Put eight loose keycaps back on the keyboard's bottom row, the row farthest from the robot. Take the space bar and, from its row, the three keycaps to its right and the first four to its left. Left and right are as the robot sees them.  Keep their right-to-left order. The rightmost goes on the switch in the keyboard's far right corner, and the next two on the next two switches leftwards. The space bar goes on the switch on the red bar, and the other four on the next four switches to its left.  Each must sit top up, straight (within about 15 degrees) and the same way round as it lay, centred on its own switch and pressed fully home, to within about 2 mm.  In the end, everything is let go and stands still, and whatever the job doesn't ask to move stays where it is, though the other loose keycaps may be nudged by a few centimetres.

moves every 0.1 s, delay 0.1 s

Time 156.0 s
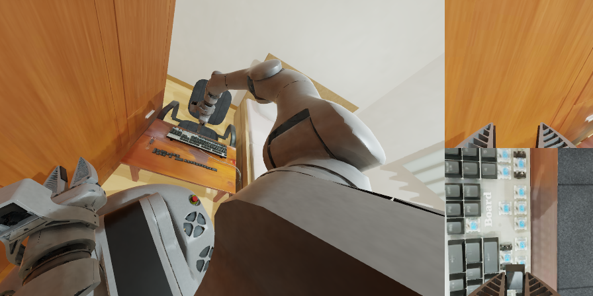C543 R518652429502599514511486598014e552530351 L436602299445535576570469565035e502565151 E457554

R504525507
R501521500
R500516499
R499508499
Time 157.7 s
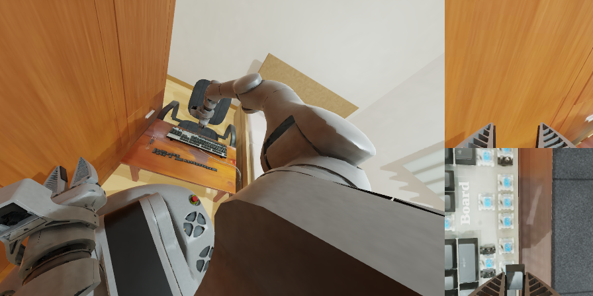C543 R520661431502599514511486598014e547540350 L436602299445535576570469565035e502565151 E457554

R500506498
R499506498
R499506498
R499506498
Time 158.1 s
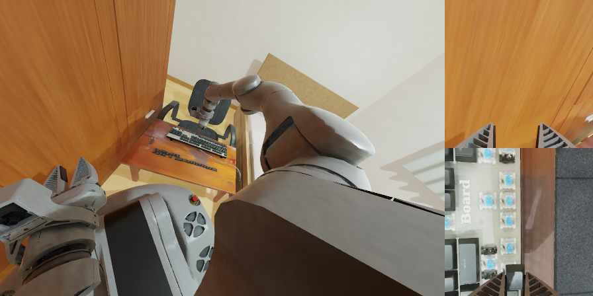C543 R520663431502599514511486598014e547541350 L436602299445535576570469565035e502565151 E457554

R499506498
R499505499
R500505499
R500505499
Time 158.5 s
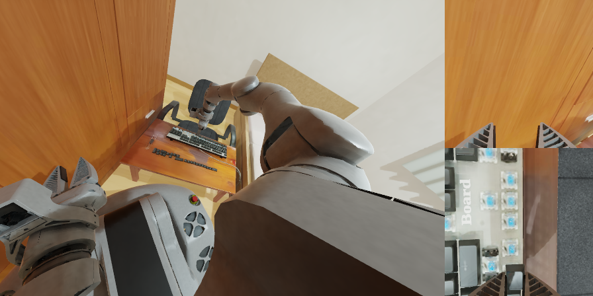C543 R520664430502599514511486598014e547542349 L436602299445535576570469565035e502565151 E457554

R500506498
R500506499
R500504499
R500503499
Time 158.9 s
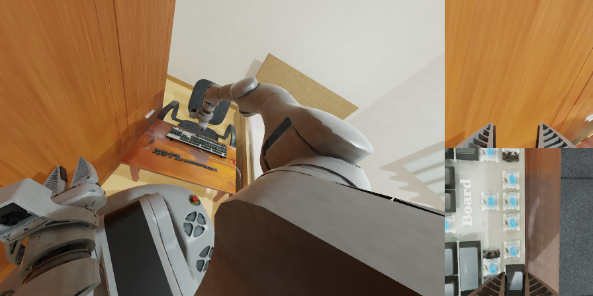C543 R520665430502599514511486598014e547543349 L436602299445535576570469565035e502565151 E457554

R500503499
R500502499
R500502499
R500502499
R500502499
R500502499
R500502499500501500514
R500502499500501500506
R501495500
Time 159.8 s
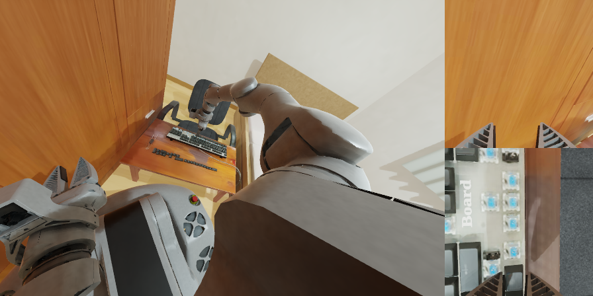C543 R520665430502599514511486598022e547542349 L436602299445535576570469565035e502565151 E457554

R501489499
R500476497
R501468494501499499500
R493469479
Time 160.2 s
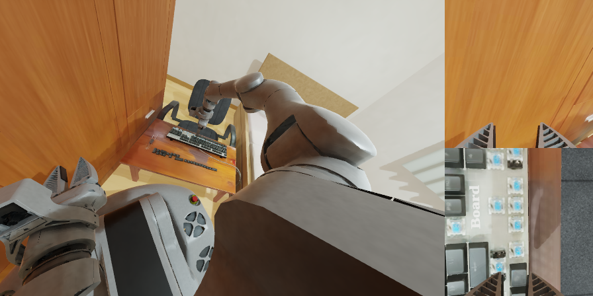C543 R518658428502599513511486598020e550535350 L436602299445535576570469565035e502565151 E457554

R487475465
R483483454500499500495
R484488453500499500495
R485493452500499500494
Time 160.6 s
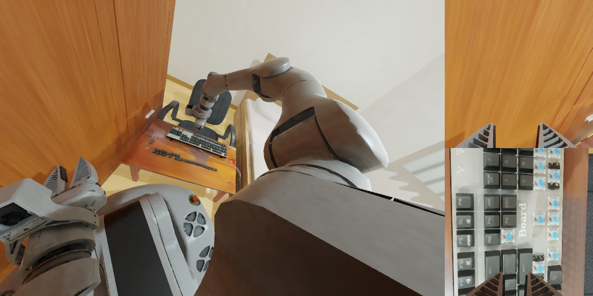C543 R512651411502599514509485599015e558524350 L436602299445535576570469565035e502565151 E457554

R484495452500499499495
R482496452500498500495
R483498452500498500495
R484503454499499500495
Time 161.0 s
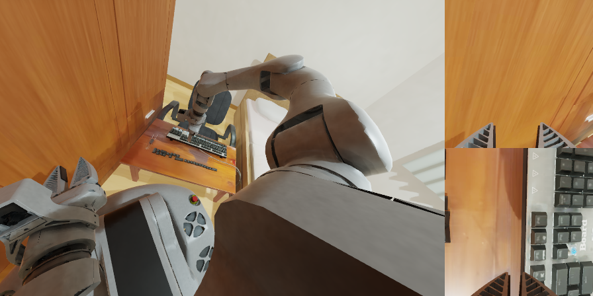C543 R505650392501599515508485599004e561522349 L436602299445535576570469565035e502565151 E457554

R484506456
R490517464500498499500
R494525473
R497528484
